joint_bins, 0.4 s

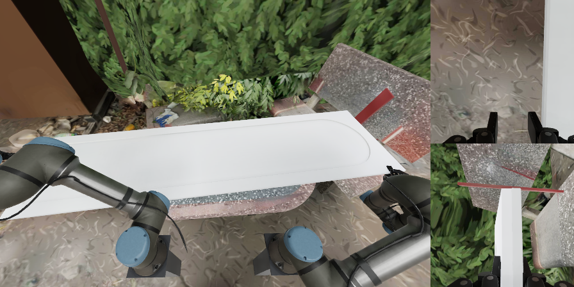R joints -157 -152 -90 55 146 85, 364 -936 100, 97 -21 -8, -8 1 -100, 21. L joints -13 -137 -58 -75 92 70, 309 1047 87, 0 1 -100, 10 -99 -1, 35. Camera -129 8 911, 65 0 -76, -1 -100 -1

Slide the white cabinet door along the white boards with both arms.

127 126 135 123 129 128 0 127 133 119 132 128 127 104
